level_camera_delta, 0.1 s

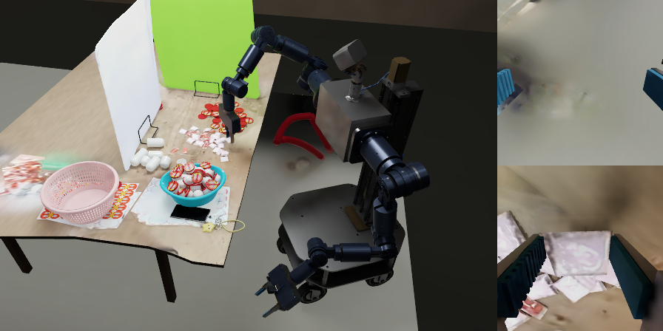R -92 1205 1597, 0 100 0, 44 0 -90, 43. L 54 1464 846, -70 69 -21, -28 1 96, 92. Base. Head -52 41. Camera 1266, 0 66 76, 100 0 0

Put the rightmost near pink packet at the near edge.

R511511473501467499495 L500500500500500500499 B500500499 E500500
